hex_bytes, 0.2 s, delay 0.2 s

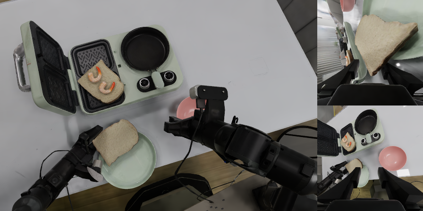R 67 552 118, -37 84 39, 92 38 5, 42. L -190 721 104, 43 54 73, -27 84 -47, 51. Camera 763, 1 96 27, 100 -1 0

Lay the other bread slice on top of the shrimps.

8008008008008008008478327C67CC8417EF8F3858
